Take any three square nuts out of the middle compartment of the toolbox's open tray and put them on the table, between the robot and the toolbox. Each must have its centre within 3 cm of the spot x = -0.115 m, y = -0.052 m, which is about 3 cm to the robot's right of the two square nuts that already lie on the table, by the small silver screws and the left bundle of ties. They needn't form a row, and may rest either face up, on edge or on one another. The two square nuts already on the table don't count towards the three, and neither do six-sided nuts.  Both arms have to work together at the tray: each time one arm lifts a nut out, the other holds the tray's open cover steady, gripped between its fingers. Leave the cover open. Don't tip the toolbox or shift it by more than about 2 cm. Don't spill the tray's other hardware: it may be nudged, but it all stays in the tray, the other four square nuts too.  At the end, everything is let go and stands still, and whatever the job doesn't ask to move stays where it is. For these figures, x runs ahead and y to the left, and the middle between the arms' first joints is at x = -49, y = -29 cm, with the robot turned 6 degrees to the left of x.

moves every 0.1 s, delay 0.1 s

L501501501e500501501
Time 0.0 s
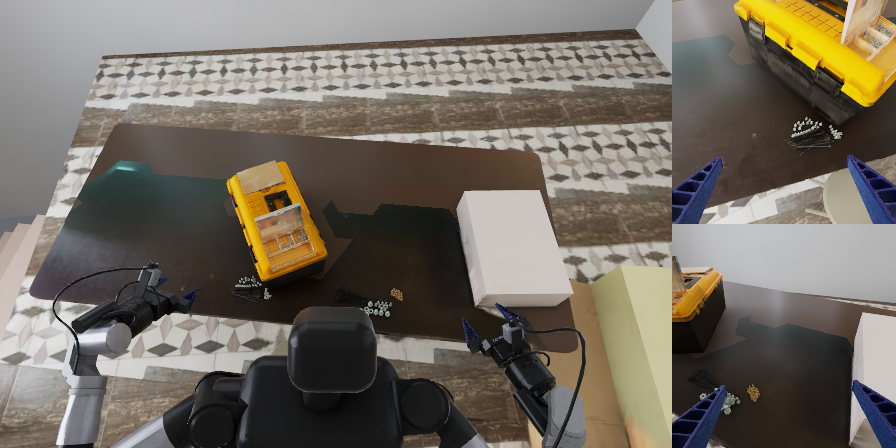C559 R596764339465526590593498537104e590718221 L387769361530559575594497465104e374731245

L504502503500500498500e499503503
L509504505500501496500e498506506
L514507508499501495500e497509509
L519509512499501494500e496512513
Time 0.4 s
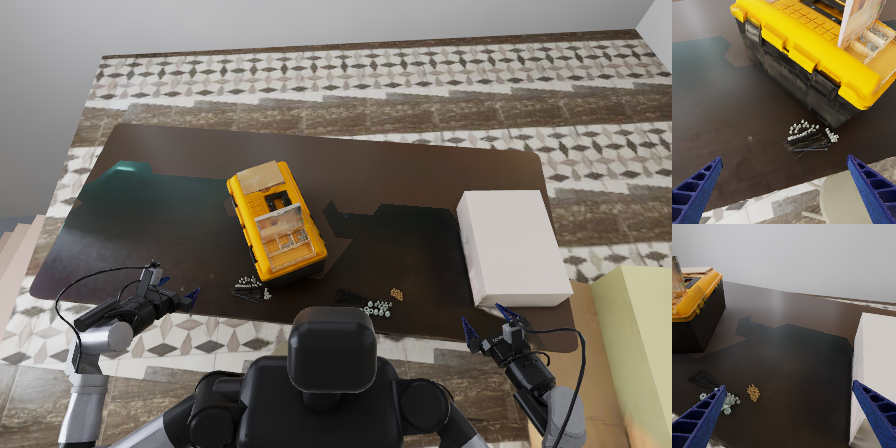C559 R596764339465526590593498537104e590718221 L390771363533558575593493465104e373734247

L524510514499503493500e495514516
L529510516499504492500e495515519
L533511518498504491500e495515522
L538511518497504491500e495515526
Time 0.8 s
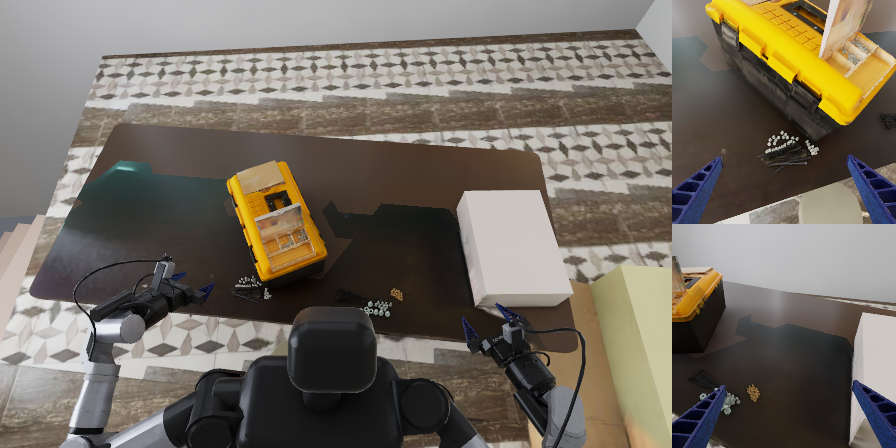C559 R596764339465526590593498537104e590718221 L401775369542556572590481461104e372739255

L542510519497505492500e496515528
L546509519497506492500e497514532
L549508519497507492500e498512535
L551507518496507494500e499510537
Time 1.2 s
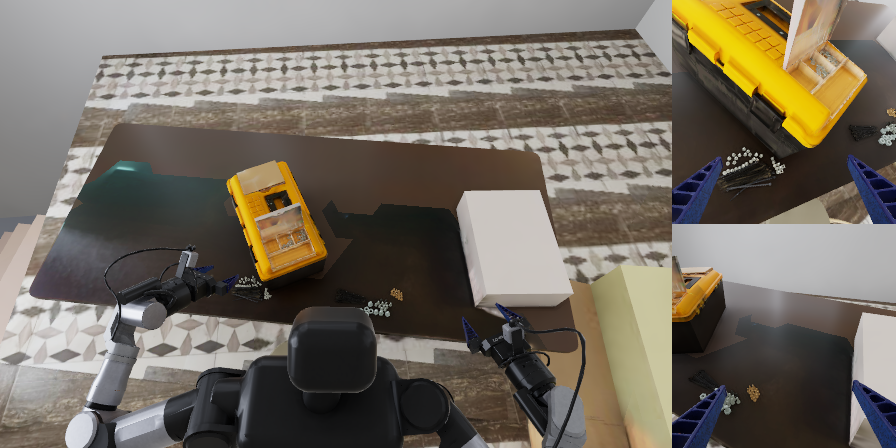C559 R596764339465526590593498537104e590718221 L420778376554553565584469456104e371745268

L552506515496508496500e500507539
L553505512496509497500e501503540
L551506511495508498500e502499541
L548505509495507500500e504496541
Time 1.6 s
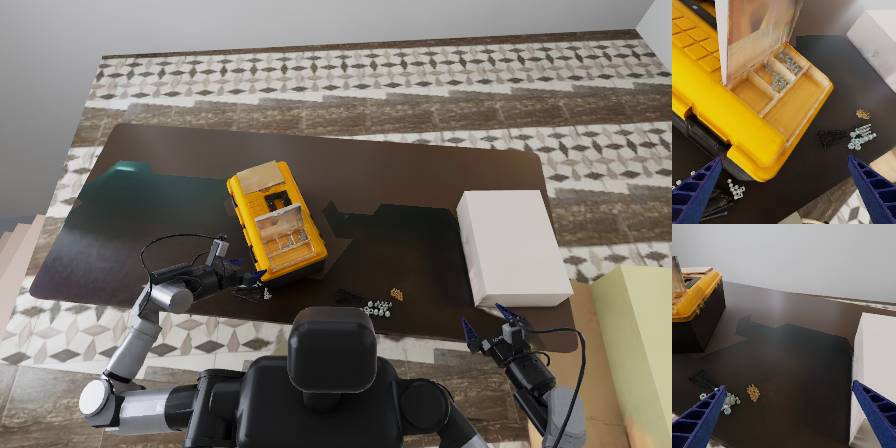C559 R596764339465526590593498537104e590718221 L442780381563554555577462449104e372746284

L545506507495507502500e505492540
L541506506496507504500e506488539
L535506505497506506500e507485537
L530505504497505507500e508482534
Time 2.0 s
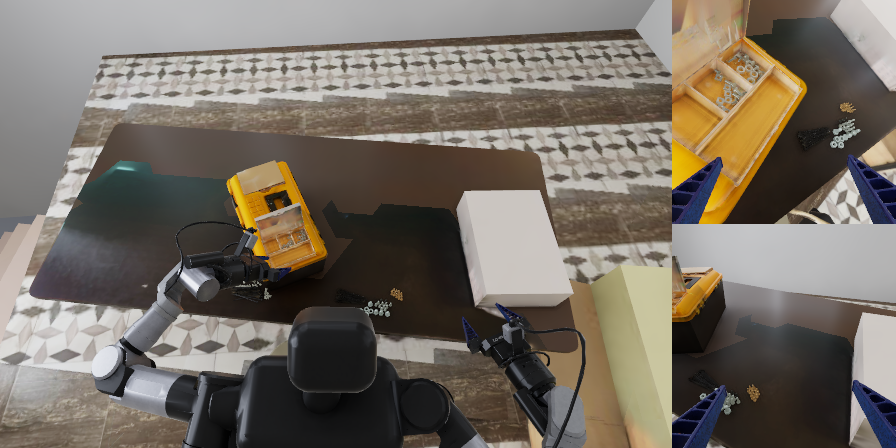C559 R596764339465526590593498537104e590718221 L459783383565561546575462445104e375742300

L524505505498503508500e509480531
L517506506499502509500e509477528
L511505506499502509500e509476524
L505503508500500510500e509475521
